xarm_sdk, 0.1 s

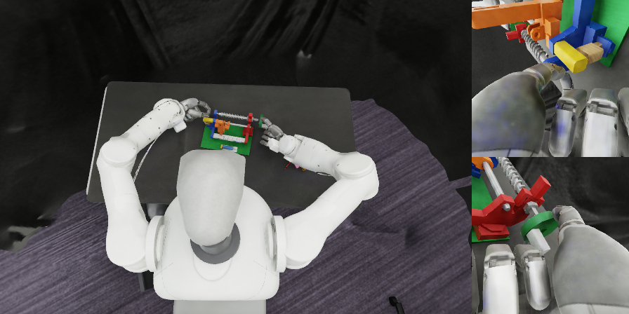R 509 -180 76, 65 76 2, -4 1 100, 55, tips -45 -68 200, -43 -134 199, -17 -77 100, 3 -78 93, 23 -84 83. L 560 45 69, -21 -80 -56, 81 18 -56, 0, tips -37 90 189, -37 96 189, -20 75 101, 1 77 96, 18 80 85. Camera -9 -42 1240, 30 -2 -95, -2 -100 1
right.set_servo_cartesian([508.5, -180.4, 75.9, 89.0, 1.8, 139.3])
right.set_gripper_position(486)
right.move_thumb(-45.2, -67.5, 200.2)
right.move_index(-42.6, -134.2, 198.6)
right.move_middle(-17.2, -77.3, 99.8)
right.move_ring(2.7, -78.4, 93.2)
right.move_little(22.6, -83.7, 83.4)
left.set_servo_cartesian([560.5, 45.3, 69.4, -134.7, 37.7, 134.1])
left.set_gripper_position(0)
left.move_thumb(-37.4, 90.5, 189.2)
left.move_index(-37.3, 95.6, 188.5)
left.move_middle(-19.7, 75.0, 100.6)
left.move_ring(0.8, 77.0, 95.6)
left.move_little(18.1, 80.3, 85.4)

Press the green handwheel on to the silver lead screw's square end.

right.set_gripper_position(100)
right.move_index(-42.4, -133.8, 198.6)
left.set_servo_cartesian([559.2, 41.6, 67.0, -134.7, 37.1, 133.6])
left.move_index(-37.3, 95.5, 188.5)
left.move_ring(0.8, 76.9, 95.7)
left.move_little(18.0, 80.4, 85.3)
